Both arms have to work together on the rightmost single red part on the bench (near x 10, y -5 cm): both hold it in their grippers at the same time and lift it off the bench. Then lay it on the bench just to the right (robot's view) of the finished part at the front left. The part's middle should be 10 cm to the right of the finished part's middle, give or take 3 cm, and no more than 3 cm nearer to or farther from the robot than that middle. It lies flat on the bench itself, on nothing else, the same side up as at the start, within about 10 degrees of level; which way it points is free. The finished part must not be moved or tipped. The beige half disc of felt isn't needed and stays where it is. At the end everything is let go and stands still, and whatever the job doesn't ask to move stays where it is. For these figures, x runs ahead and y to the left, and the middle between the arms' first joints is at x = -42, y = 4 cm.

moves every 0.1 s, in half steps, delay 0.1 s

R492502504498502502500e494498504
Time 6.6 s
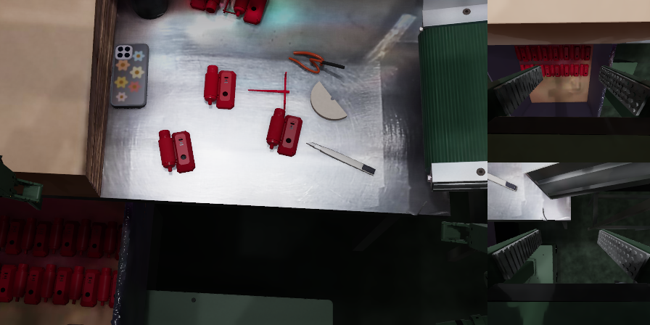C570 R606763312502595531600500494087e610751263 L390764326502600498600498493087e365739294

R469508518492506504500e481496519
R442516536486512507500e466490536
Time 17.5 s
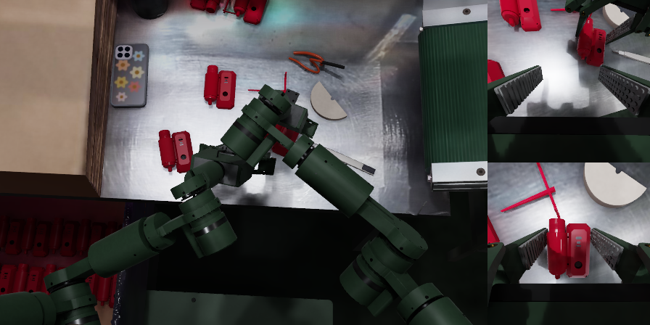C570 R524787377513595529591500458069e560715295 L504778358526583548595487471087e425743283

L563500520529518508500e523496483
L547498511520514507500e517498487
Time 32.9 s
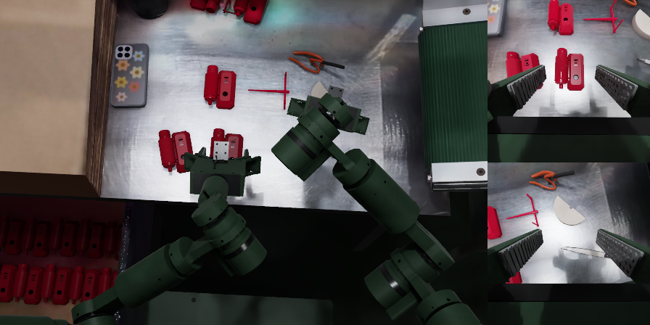C570 R543766371511592537596500471084e574727293 L490774356504583556600500494079e437742269

hold
hold
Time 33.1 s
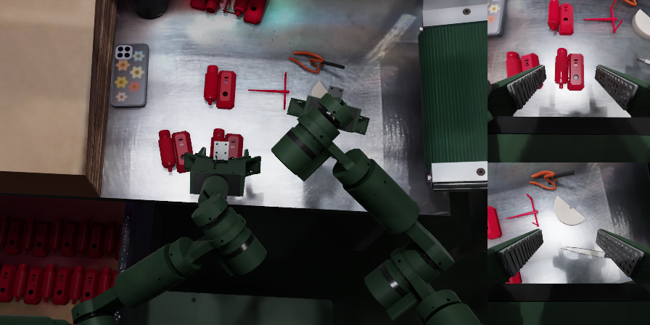C570 R543766371511592537596500471084e574727293 L490774356504583556600500494079e437742269

done
